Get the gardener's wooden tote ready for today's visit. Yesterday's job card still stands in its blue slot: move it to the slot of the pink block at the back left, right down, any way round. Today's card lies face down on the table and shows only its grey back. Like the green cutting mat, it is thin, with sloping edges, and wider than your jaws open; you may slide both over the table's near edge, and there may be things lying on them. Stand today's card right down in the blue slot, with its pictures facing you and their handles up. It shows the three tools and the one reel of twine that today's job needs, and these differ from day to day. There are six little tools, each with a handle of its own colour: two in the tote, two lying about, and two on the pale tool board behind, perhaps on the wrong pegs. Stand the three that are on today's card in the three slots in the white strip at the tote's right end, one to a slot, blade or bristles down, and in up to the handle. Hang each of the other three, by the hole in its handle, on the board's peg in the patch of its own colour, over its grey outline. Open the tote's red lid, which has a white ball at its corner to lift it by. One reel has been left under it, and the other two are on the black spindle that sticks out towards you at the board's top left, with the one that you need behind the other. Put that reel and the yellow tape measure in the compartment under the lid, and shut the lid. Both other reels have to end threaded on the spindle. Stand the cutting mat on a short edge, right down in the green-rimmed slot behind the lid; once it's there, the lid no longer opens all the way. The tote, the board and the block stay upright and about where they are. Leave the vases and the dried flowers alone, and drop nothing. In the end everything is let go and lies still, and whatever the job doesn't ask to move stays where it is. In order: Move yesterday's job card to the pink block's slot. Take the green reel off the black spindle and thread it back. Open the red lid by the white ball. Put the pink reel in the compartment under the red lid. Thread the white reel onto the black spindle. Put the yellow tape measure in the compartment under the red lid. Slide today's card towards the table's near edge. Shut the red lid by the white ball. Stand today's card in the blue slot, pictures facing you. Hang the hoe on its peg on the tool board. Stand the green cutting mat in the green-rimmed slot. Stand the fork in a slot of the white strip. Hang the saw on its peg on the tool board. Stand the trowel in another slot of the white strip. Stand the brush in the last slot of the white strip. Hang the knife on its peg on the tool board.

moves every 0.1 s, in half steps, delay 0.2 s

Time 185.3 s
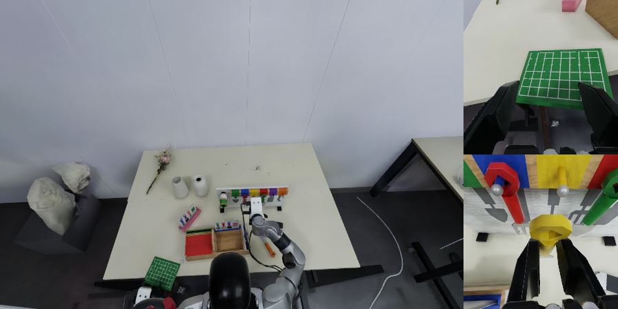C550 R518734365493558581600503507014e554719303 L406759289500543590597520491063e437719220

R503492520 L501502496
R501494520 L501502496
R501498513e485508505 L501502496
R500498506e489510502
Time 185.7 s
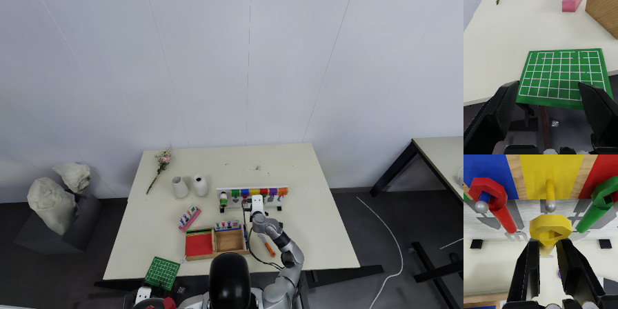C550 R519734367495557582600502504014e553719304 L406759289500543590598520491063e437719220

R502494505
R509496504
R507498503
R506498502
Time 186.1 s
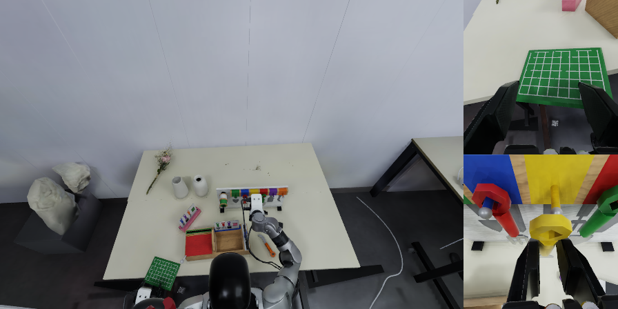C550 R518734368494557582600502505014e552720304 L406759289500543590598520491063e437719220

R504500501
hold
hold
hold
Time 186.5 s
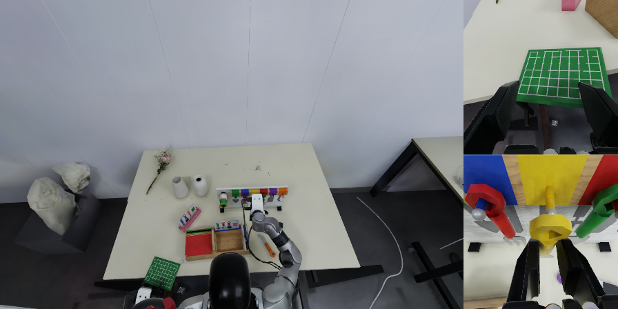C550 R519734369496557582600501504014e552720304 L407759288500543590598520491063e437719220

hold
hold
R499498502 L500498504492494514471
R500498504 L500496506487488527471
R500498506 L503496508483486538483
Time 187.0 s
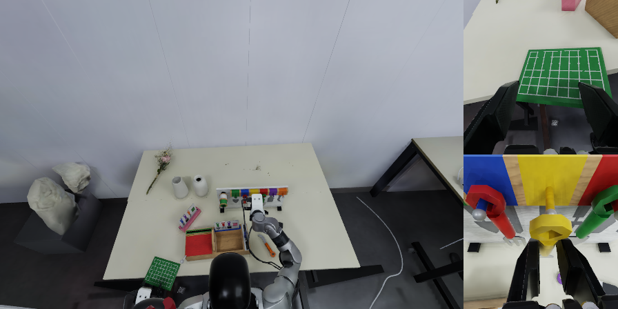C550 R519734369496556582600501504014e552720304 L406759288499544590598521492058e437718220

R499496508 L502494507484484541500
R497494507 L501494503483486543500
R497496507 L501496498483486543500
R497498507 L499500491485486545500
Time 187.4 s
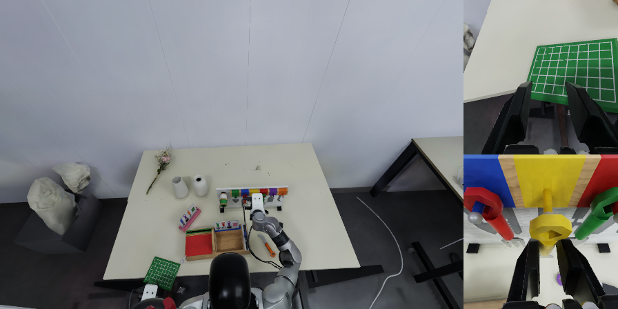C550 R520734369496557582600501504014e551720304 L406758289481550585592539498035e439714217

R496498509e487504506 L501502487485486545500
R498498512e484502507 L500504483485488545500
R498496512 L501504481486490546500
R501498509 L501508475486490546500
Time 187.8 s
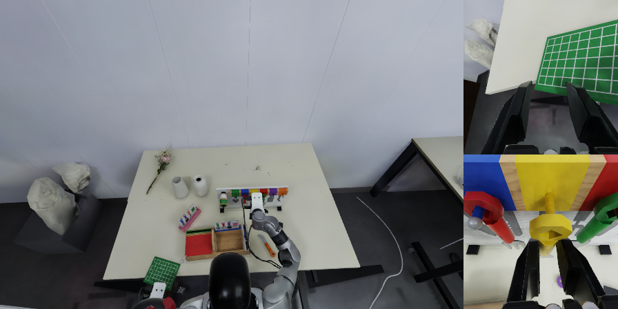C550 R519734371496557582600501504014e550720305 L406758287460549577579561502035e443713215

R500496506 L502510473488492547500
R499496504 L505514472490494548500
R499496502 L506516474492496548500
R499496502 L509522478492498548500
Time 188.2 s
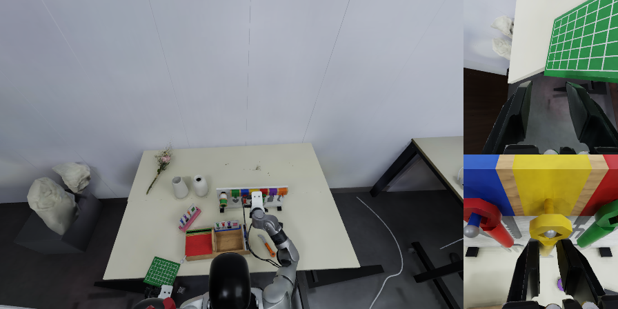C550 R519734372496557582600501504014e549720305 L405759282442542570560580502035e447715214

R499496502 L511522483494500549500
R499496502 L516526491496500550500
L518528498498502551500
L524528511498504549500
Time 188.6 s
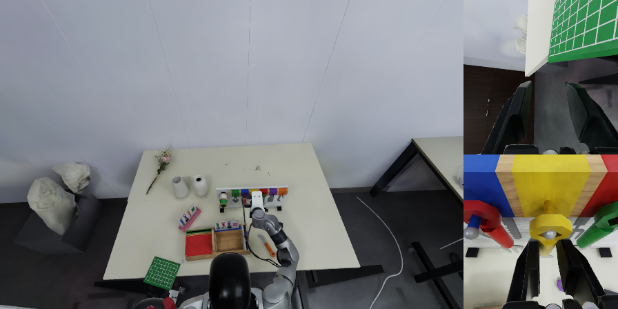C550 R520734372496557582600501504014e549720306 L406763278430526566536593501035e451720215

L524528520498506549500
L527520536499506536500
L525514542498506523500
L522504543499506513500
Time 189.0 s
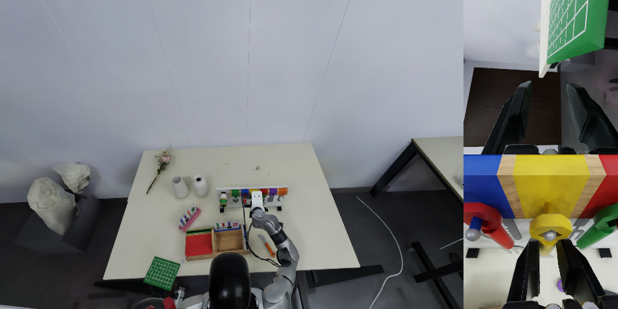C550 R519733372496556582600501504014e549720306 L408768279425505566509600502035e453730219

L520500538500504506500
L517498532
L516496530
L516494532501506503500
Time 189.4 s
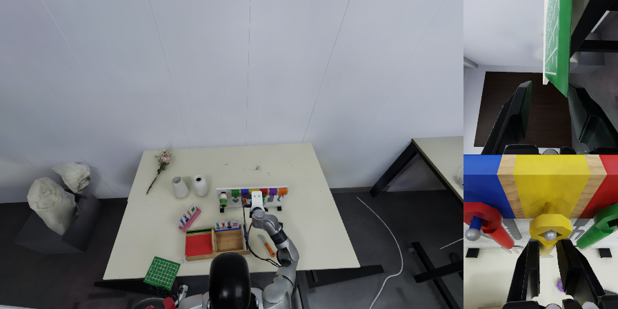C550 R519733372496557582600501504014e549720306 L410769285425501566502600501035e454736224

L516494530504506501500
L514494529
L514494529
L514494525
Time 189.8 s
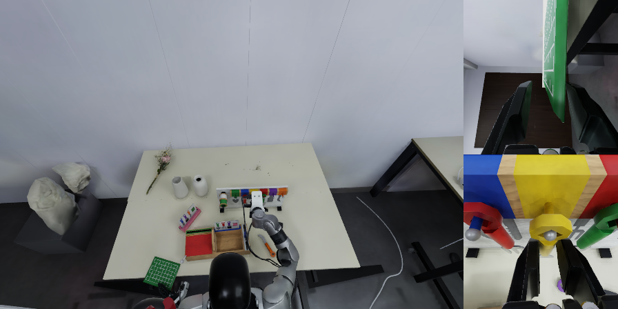C550 R519733372496556582600501504014e549720306 L411769288425501566502600501035e454737225

L514494518
L511494515
L511492515
L511492515
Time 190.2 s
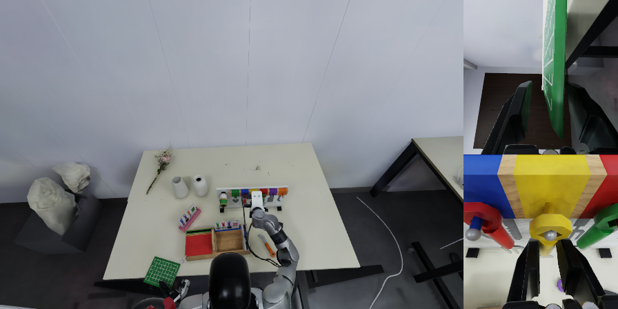C550 R519733372496556582600501504014e549720306 L411770290425501567502600501035e454738226

L512492513
L509494510
L506496507
L503498503
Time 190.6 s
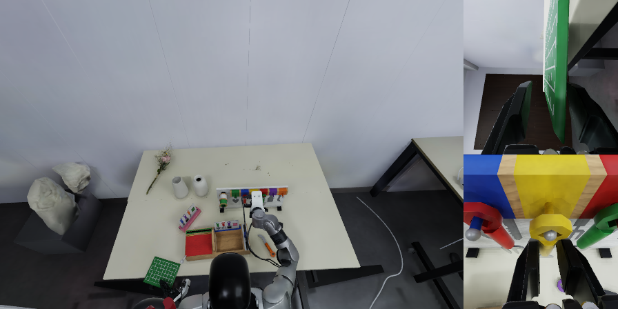C550 R519733372496556582600501504014e549720306 L412769291426500567502600501035e454739226

hold
hold
hold
R499500504 L500500500500500500465
R499502508 L500500500500500500465
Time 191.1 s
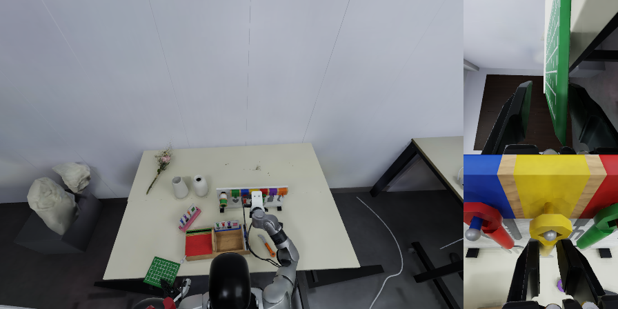C550 R519733372496556582600501504014e549719306 L413769291427500568502600502035e454739227

R499502513 L500500500500500500480
R499504514
R498504510
R499502504
